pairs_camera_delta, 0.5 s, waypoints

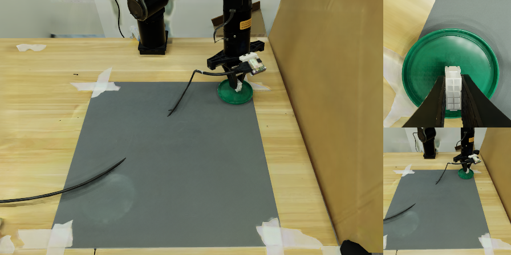R 108 -110 615, 10 75 66, -87 38 -31, 10. Camera 458, 1 -60 -80

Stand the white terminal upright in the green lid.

position x=+2 y=+1 z=-2 rotation rx=-0.4 ry=-0.1 rz=-0.2 grip=-10
